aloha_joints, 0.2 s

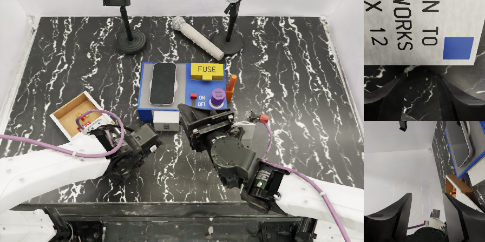R joints 60 75 30 29 40 99, 261 -10 194, 92 33 -20, -18 -10 -98, 44. L joints -50 87 45 -50 -24 -93, 172 158 26, 30 28 -91, 69 -73 0, 41. Camera -2 1 717, 42 0 -91, 0 -100 0
[-0.868, 1.511, 0.786, -0.873, -0.423, -1.626, 0.45, 1.045, 1.306, 0.518, 0.514, 0.697, 1.725, 0.49]

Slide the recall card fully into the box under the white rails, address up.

[-0.803, 1.484, 0.761, -0.834, -0.412, -1.520, 0.44, 1.045, 1.306, 0.518, 0.514, 0.697, 1.725, 0.49]
